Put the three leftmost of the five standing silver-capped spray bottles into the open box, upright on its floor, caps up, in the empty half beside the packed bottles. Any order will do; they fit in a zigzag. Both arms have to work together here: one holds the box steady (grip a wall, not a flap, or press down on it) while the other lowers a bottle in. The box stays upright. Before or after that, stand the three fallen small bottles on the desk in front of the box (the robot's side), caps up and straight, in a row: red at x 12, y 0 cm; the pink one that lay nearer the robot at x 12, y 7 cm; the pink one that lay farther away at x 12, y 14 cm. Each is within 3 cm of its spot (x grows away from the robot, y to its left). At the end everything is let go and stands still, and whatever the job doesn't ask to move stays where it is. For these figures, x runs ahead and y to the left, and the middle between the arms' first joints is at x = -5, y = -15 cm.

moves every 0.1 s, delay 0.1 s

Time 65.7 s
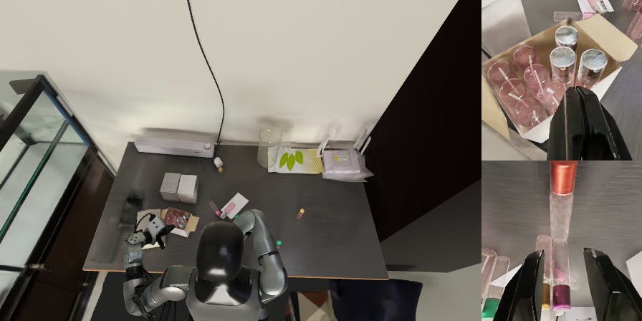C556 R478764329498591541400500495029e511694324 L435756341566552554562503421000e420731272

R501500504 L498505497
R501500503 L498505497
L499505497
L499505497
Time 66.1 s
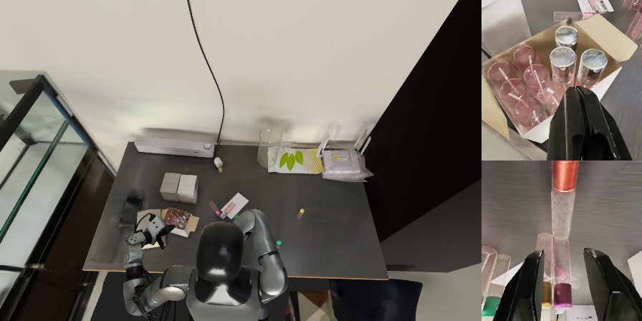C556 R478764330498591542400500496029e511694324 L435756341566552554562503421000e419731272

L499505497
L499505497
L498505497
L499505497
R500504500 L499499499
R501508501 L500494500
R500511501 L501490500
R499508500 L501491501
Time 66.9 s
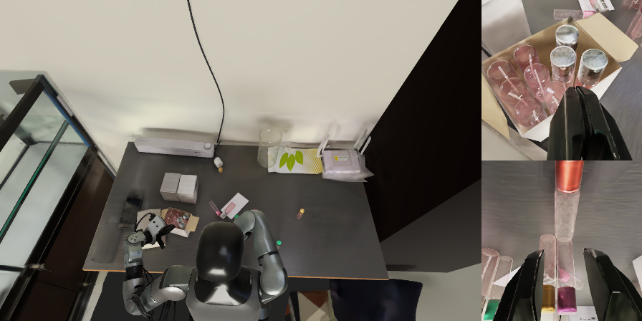C556 R479766331499591542400500497029e511696324 L434755341565555552563500422000e419731272

R499508499 L501490501
R499509499500500500500 L500489501
R499511499 L500488501
R498510499 L500489501
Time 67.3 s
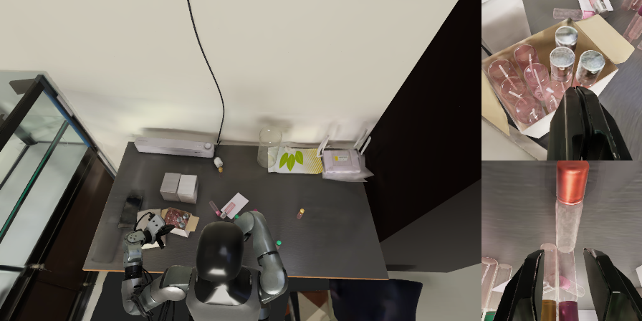C556 R479769331499591542400500498029e510698324 L434754340565556552563499422000e418730272

R498507500 L499489501
R498505499 L498488500
R499505499 L498488499
R499505498 L499488499
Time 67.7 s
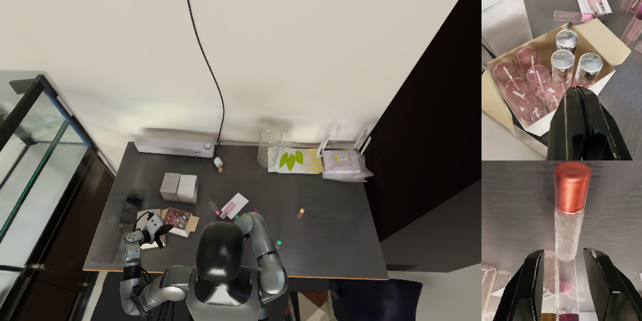C556 R479771331500590543400500498029e510700324 L434752340565555552563499422000e418729272

R499504498 L499488500
R498503498 L499488500
R498503498 L499489500
R498503498 L499490500
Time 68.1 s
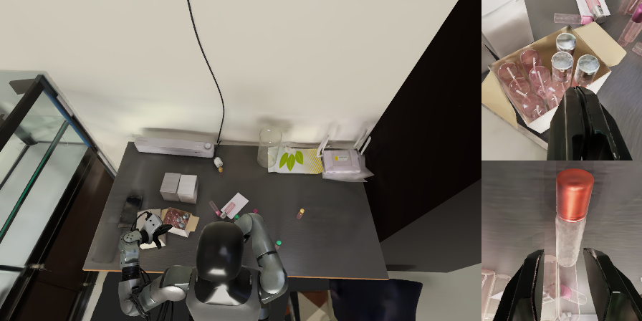C556 R479772331500590543400500498029e510701324 L433750339565555552563499422000e417728271

R498504498 L499490500e495492499
R498504498 L499490500e495491498
R499503498 L499490501
R499503498 L499489502503501500500
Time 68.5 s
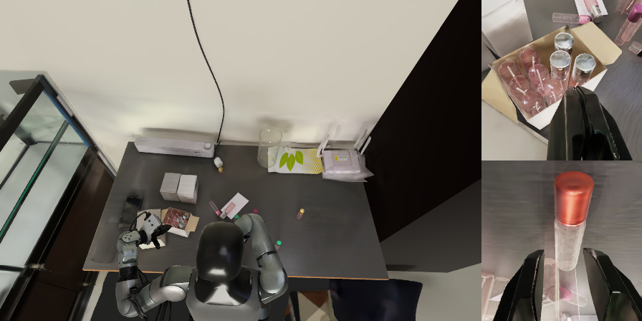C556 R479773331500590543400500498029e510701323 L432749338565556551562498422000e416726271

R498503497 L499490502
R498503498 L499490501
R498503498 L499491500
R499504498 L499490500
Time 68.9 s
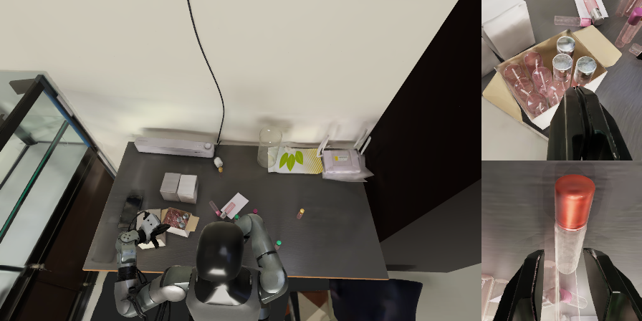C556 R479774331500590543400500498029e509702323 L432747338565556552563499422000e416725271

R499503497 L499491500
R498502498 L500493501
R498501498 L501494501
R498501498 L501494502
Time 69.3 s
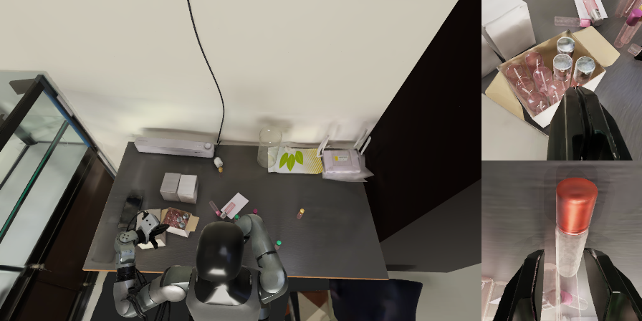C556 R479774331500590543400500498029e509702323 L431746338565556552563499422000e415725270

R498501497 L501494502
R499501497 L501495501
L501496501
L501497501
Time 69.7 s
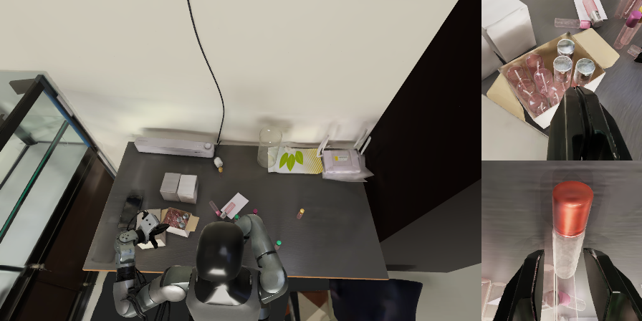C556 R479775331499590543400500497029e509703323 L431745338565555552562500422000e415724271

hold
hold
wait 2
R500500500500500499480
R500500500500500499480
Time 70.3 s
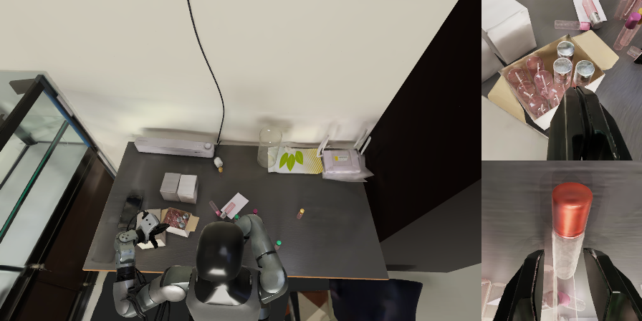C556 R479775330499590543400500497020e509703323 L431745338565555552562500422000e415724271

R501500500500500500490
R500500500500500500491
R501500501500500500491
R501500501500500500491
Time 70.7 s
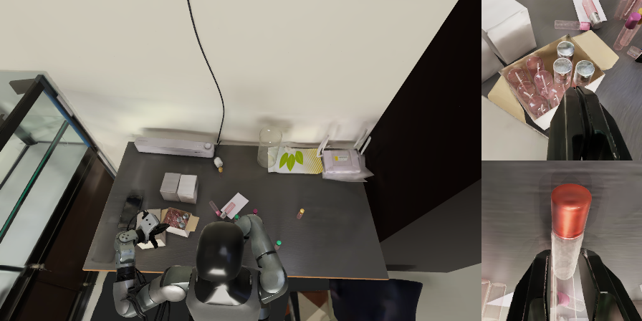C556 R479775330499590543400500497018e509702323 L431745338565555552562500422000e415724271

R501494501
R501488500
R499483500
R498481499
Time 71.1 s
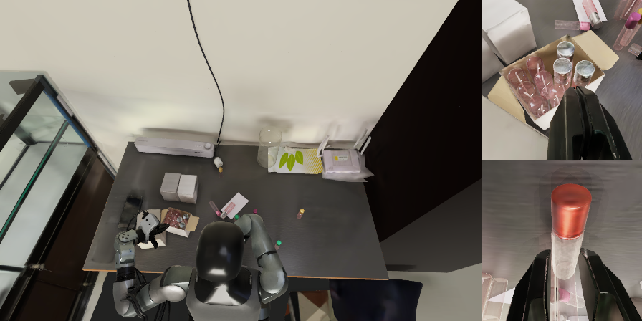C556 R479772331499590543400501497018e510700324 L431745338565555552562500422000e415724271

R498485499
R499485499
R499484500
R499481501
